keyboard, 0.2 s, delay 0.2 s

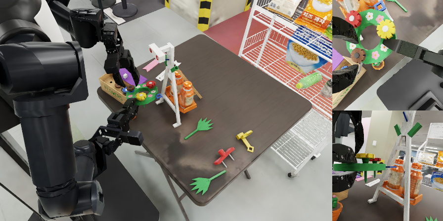R -126 811 699, 40 12 91, 16 97 -20, 16. L -155 791 772, 18 98 -4, -98 18 3, 52. Camera 820, 0 78 63, 100 0 0

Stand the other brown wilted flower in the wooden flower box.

R> x16 L> f1 x42
